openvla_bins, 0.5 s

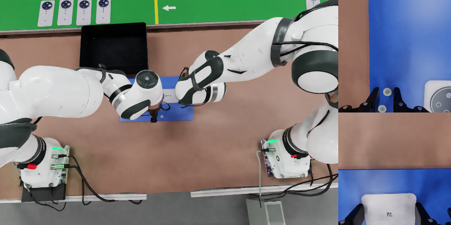R 53 -85 1100, -28 31 91, 4 95 -31, 73. L -67 4 1050, 0 31 95, -4 -95 31, 23. Camera 1029, 0 -31 -95

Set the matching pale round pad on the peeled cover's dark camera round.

128 128 128 128 128 128 172 128 128 129 128 128 128 64
